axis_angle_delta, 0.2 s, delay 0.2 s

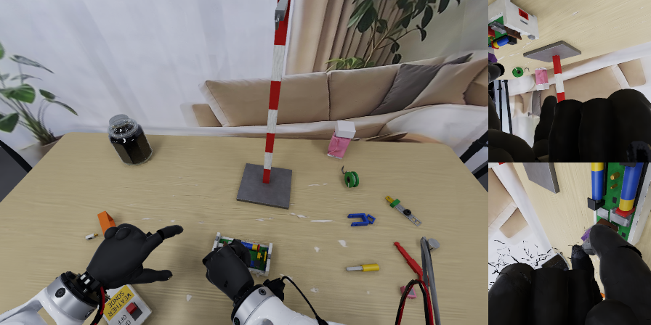R 352 21 93, 44 7 -90, -68 -63 -38, 13, tips 15 -138 198, 21 -149 187, -4 -128 129, 4 -129 100, 23 -132 101. L 347 162 144, 19 -62 -76, 90 -20 39, 67, tips -40 116 201, -23 200 197, -21 139 96, -6 135 87, 10 128 81. Camera 161 -12 621, 68 1 -74, 0 -100 -1

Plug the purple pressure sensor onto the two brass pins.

right position: 1.0 -1.0 0.1; rotation: 0.17 0.37 -0.91 17.5; gripper: 0.0; thumb: 0.0 0.0 0.0; index: 0.0 0.0 0.0
left position: 0.0 -1.3 -1.1; rotation: -0.90 -0.36 -0.24 2.6; gripper: 7.0; thumb: 0.0 0.0 0.0; index: 0.0 0.0 0.0
